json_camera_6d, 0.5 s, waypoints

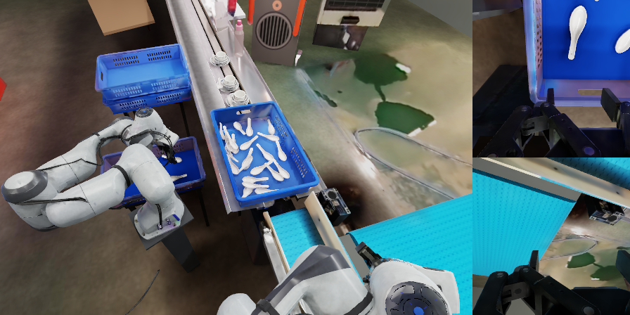R 368 277 599, 42 25 87, -59 -65 47, 88. L -325 1 1250, 13 54 83, -30 -77 56, 58. Camera 1051, 0 -59 -81
{"right": {"position": [0.368, 0.277, 0.599], "rotation": [-0.688, 0.716, 0.121, -0.594, -0.650, 0.473], "gripper": 0.088}, "left": {"position": [-0.325, 0.001, 1.250], "rotation": [-0.944, 0.324, -0.061, -0.301, -0.774, 0.557], "gripper": 0.058}}

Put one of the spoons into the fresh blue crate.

{"right": {"position": [0.368, 0.277, 0.599], "rotation": [-0.688, 0.716, 0.121, -0.594, -0.650, 0.473], "gripper": 0.088}, "left": {"position": [-0.336, 0.055, 1.365], "rotation": [-0.984, 0.151, -0.092, -0.176, -0.797, 0.578], "gripper": 0.053}}
